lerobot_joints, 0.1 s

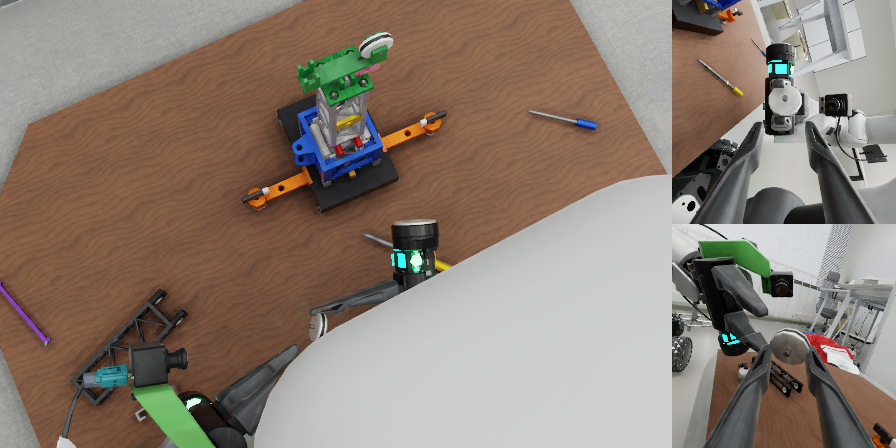R joints -11 -13 42 18 -13 18 -53, 182 36 141, 27 90 34, 90 -36 23, 23. L joints -3 50 -38 -17 -99 -25 25, 174 78 149, 28 -95 -13, -33 -23 92, 29. Camera 151 45 817, 15 -8 -99, -45 -89 0
{"right_j1.pos": -11.0, "right_j2.pos": -12.6, "right_j3.pos": 42.5, "right_j4.pos": 17.7, "right_j5.pos": -13.5, "right_j6.pos": 18.2, "right_j7.pos": -52.9, "right_grip.pos": 56, "left_j1.pos": -2.7, "left_j2.pos": 50.2, "left_j3.pos": -38.2, "left_j4.pos": -17.5, "left_j5.pos": -98.7, "left_j6.pos": -25.3, "left_j7.pos": 24.6, "left_grip.pos": 71}

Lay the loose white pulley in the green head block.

{"right_j1.pos": -11.0, "right_j2.pos": -12.6, "right_j3.pos": 42.5, "right_j4.pos": 17.7, "right_j5.pos": -13.5, "right_j6.pos": 18.2, "right_j7.pos": -52.9, "right_grip.pos": 0, "left_j1.pos": -1.1, "left_j2.pos": 53.1, "left_j3.pos": -37.1, "left_j4.pos": -17.7, "left_j5.pos": -100.2, "left_j6.pos": -27.5, "left_j7.pos": 24.5, "left_grip.pos": 70}
